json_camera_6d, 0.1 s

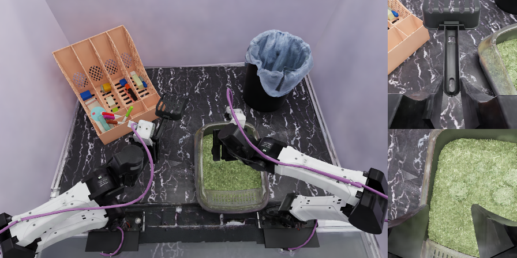R 99 70 870, -28 -19 94, 96 -6 28, 64. L -126 38 836, 31 -65 69, 95 25 -19, 21. Camera 952, -2 -51 -86
{"right": {"position": [0.099, 0.070, 0.870], "rotation": [-0.006, -0.979, -0.202, 0.959, -0.063, 0.277], "gripper": 0.064}, "left": {"position": [-0.126, 0.038, 0.836], "rotation": [0.053, -0.716, -0.696, 0.949, 0.253, -0.188], "gripper": 0.021}}

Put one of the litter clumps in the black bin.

{"right": {"position": [0.086, 0.088, 0.926], "rotation": [-0.010, -0.961, -0.276, 0.947, -0.097, 0.306], "gripper": 0.064}, "left": {"position": [-0.131, 0.037, 0.835], "rotation": [0.072, -0.716, -0.694, 0.952, 0.256, -0.165], "gripper": 0.000}}
